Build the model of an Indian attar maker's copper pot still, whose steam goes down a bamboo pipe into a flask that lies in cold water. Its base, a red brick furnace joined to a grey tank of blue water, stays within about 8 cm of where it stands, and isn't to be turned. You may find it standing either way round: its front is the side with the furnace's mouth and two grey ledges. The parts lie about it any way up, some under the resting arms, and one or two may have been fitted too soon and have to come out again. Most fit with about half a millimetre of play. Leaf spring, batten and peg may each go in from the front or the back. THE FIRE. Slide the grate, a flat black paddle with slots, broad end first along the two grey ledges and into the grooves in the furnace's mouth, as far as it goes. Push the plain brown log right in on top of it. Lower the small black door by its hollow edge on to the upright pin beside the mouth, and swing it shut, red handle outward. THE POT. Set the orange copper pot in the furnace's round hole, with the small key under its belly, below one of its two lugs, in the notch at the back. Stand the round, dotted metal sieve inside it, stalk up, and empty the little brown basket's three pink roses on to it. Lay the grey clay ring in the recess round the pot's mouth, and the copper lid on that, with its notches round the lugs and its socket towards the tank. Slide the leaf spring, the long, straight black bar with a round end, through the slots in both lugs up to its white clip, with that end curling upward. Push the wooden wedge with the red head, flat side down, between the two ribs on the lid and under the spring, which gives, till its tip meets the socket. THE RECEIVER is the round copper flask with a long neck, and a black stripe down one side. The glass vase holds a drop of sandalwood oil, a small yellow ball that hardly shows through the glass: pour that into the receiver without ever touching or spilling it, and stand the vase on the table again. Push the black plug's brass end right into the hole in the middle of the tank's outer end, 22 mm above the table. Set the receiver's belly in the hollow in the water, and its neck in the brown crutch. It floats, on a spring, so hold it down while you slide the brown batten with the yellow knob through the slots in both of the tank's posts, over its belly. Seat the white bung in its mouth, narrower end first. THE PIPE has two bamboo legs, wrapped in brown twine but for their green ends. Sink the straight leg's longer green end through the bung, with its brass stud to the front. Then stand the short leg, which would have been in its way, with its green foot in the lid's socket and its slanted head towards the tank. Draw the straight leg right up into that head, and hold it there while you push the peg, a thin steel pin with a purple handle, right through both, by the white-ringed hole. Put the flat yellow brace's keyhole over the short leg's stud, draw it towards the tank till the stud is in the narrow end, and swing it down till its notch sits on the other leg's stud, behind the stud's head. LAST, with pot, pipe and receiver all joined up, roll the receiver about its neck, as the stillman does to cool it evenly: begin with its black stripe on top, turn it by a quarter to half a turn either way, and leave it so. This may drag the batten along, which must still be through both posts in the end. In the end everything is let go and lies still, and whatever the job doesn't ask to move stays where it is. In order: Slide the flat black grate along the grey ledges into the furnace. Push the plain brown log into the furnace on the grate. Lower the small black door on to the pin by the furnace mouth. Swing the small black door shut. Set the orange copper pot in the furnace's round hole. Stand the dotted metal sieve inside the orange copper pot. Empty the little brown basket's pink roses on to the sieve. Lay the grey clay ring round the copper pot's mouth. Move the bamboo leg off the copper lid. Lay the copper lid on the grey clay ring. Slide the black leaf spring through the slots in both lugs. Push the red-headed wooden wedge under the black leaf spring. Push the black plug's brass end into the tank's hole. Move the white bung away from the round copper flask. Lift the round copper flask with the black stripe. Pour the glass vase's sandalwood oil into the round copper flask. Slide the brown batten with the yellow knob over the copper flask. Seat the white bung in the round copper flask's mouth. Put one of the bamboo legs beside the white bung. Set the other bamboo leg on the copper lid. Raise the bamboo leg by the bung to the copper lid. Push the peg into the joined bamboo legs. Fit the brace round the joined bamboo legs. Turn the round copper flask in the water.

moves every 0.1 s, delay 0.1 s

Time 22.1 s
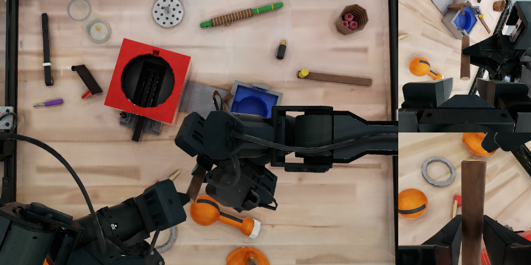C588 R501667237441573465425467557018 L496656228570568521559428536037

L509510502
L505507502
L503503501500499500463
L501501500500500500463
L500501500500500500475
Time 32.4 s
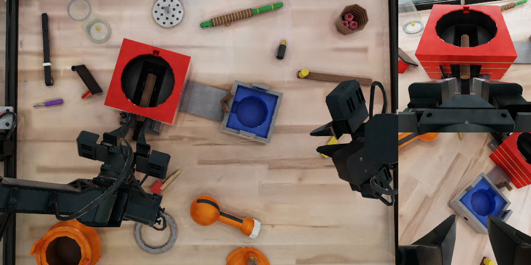C588 R552667253440580500457467584028 L469707261521562575596499473024

L499508498501501501486
L499510498501501501494
L499508499
L499504501
L500502501
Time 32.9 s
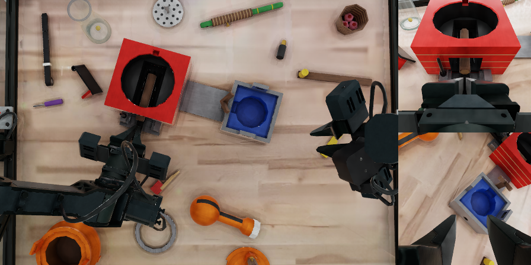C588 R552667253440580500457467584028 L469711261522562575596500472003

hold
hold
hold
L501500504
L502500508
L502500511
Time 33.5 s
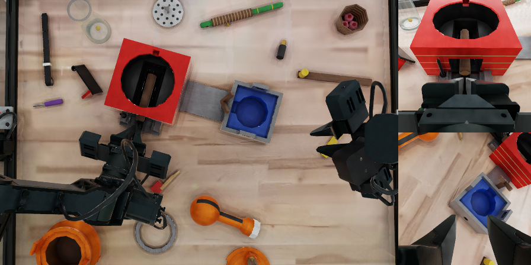C588 R552667253440580500457467584028 L469711262522562576596500473003

L503500512
L504500512
L503500512
L502500509
L501500506
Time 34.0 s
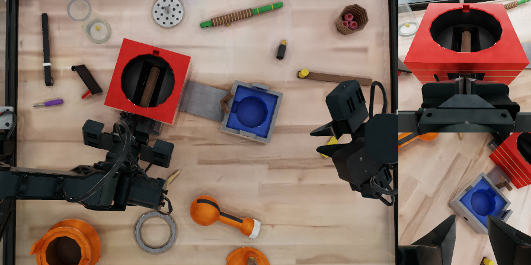C588 R552667253440580500457467584028 L471711268522562576596500473003

L500500503
hold
L498498494
L496497489
L496492484
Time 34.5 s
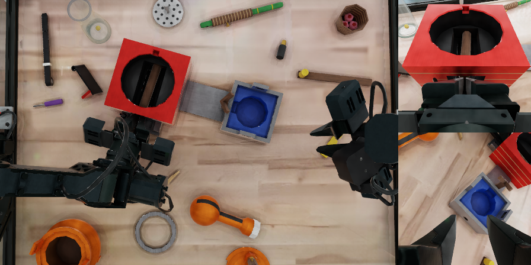C588 R552667253440580500457467584028 L471711267522562576596500472003

L495490484
L497492488
L498494493
L500497497
hold
